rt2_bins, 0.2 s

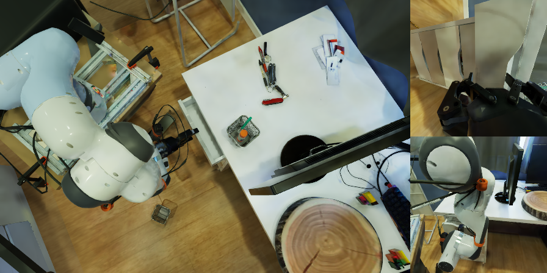R 333 214 -115, 32 87 -38, 15 35 92, 88. Camera 526 42 1038, -13 16 -98, 78 63 0

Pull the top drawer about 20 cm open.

0 120 108 130 111 135 128 0
